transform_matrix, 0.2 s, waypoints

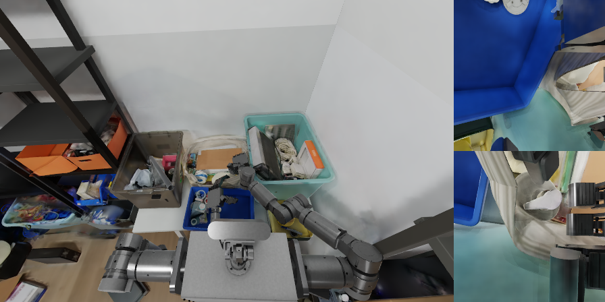R 623 -24 176, -8 -10 -99, -93 37 3, 24, tips -60 -75 130, -63 -103 127, -40 -120 127, -6 -90 64. L 440 40 187, 23 -76 -60, 91 39 -15, 124, tips -62 52 146, -101 201 122, -69 212 123, -11 105 32. Camera -111 8 1214, 66 5 -75, 3 -100 -3
right matrix: -0.366 -0.928 -0.077 0.623 -0.923 0.372 -0.102 -0.024 0.123 0.034 -0.992 0.176; gripper: 0.024; thumb: -0.060 -0.075 0.130; index: -0.063 -0.103 0.127; middle: -0.040 -0.120 0.127; ring: -0.006 -0.090 0.064
left matrix: -0.349 0.907 0.234 0.440 0.512 0.394 -0.764 0.040 -0.785 -0.147 -0.602 0.187; gripper: 0.124; thumb: -0.062 0.052 0.146; index: -0.101 0.201 0.122; middle: -0.069 0.212 0.123; ring: -0.011 0.105 0.032

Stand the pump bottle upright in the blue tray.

right matrix: -0.366 -0.927 -0.078 0.623 -0.922 0.373 -0.103 -0.025 0.124 0.034 -0.992 0.173; gripper: 0.026; middle: -0.039 -0.120 0.126
left matrix: -0.349 0.907 0.234 0.440 0.511 0.394 -0.764 0.040 -0.786 -0.147 -0.601 0.187; middle: -0.070 0.213 0.122
